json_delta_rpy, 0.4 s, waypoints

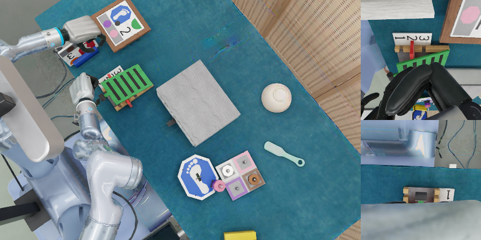R 213 235 161, -3 -3 -100, -6 100 -3, 41, tips -23 87 122, -41 119 147, -39 76 93, -50 75 74, -64 75 60. L 315 374 159, 3 -46 -89, 100 4 2, 21, tips 10 95 118, 34 111 147, 30 71 85, 43 79 70, 57 75 56. Camera 304 -154 1217, 10 14 -99, 82 -58 0

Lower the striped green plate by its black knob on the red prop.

{"right": {"position": {"x": -1.5, "y": -0.2, "z": 3.7}, "rotation": {"roll": -0.3, "pitch": -1.2, "yaw": 0.5}, "grip": 0.43, "thumb": {"thumb_x": 0.3, "thumb_y": 0.4, "thumb_z": -0.7}, "index": {"index_x": 0.0, "index_y": -0.1, "index_z": 0.0}, "middle": {"middle_x": 0.0, "middle_y": 0.0, "middle_z": -0.1}}, "left": {"position": {"x": -0.1, "y": 0.0, "z": -0.3}, "grip": 0.27, "thumb": {"thumb_x": -0.2, "thumb_y": 0.2, "thumb_z": -0.5}, "index": {"index_x": -0.1, "index_y": -0.8, "index_z": -0.3}}}
